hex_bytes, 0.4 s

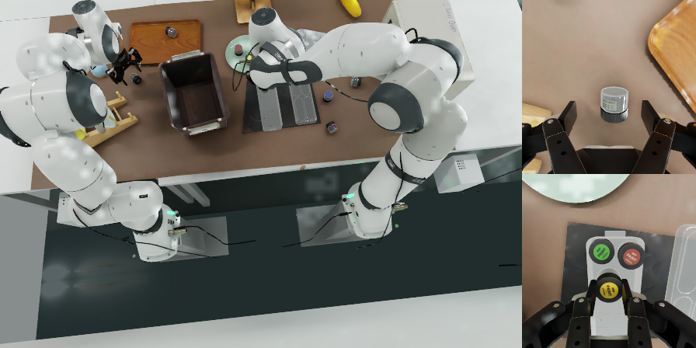R 1 1015 651, -1 100 2, 99 0 13, 34. L -530 1052 716, 0 100 -1, 62 1 79, 77. Camera 1086, -1 96 28, 100 1 0

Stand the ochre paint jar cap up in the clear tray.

8027FE7F9800800800FFF7FD7FB829800800800202
